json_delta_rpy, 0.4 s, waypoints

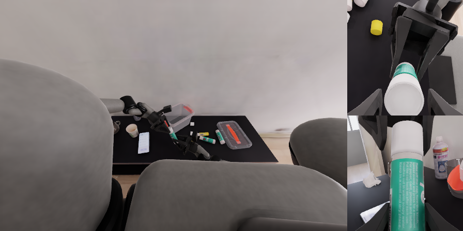R 365 61 116, 37 91 19, 93 -34 -17, 29. L 386 100 173, -23 -72 -65, -94 0 33, 39. Base. Camera 61 60 623, 70 2 -72, 4 -100 0

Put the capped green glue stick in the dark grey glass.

{"right": {"position": {"x": 0.7, "y": 0.5, "z": 2.5}, "rotation": {"roll": 0.2, "pitch": 0.1, "yaw": 0.2}, "grip": 0.00}, "left": {"position": {"x": 4.5, "y": 0.0, "z": 2.9}, "rotation": {"roll": 21.9, "pitch": 0.6, "yaw": -7.2}}}
